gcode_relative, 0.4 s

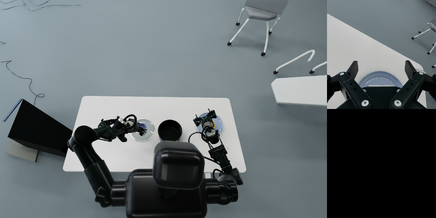R 535 -262 173, 86 4 -51, 27 -88 38, 88. L 436 143 160, 35 -38 -85, 74 67 0, 62. Camera -104 10 1360, 49 -1 -87, -1 -100 0

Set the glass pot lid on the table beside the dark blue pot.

T1 G91 G1 X-11.7 Y-26.8 Z-18.9 A5.2 B6.5 C-7.2 S88.2
T2 G91 G1 X-1.3 Y26.8 Z-31.0 A0.2 B0.1 C1.2 S21.1
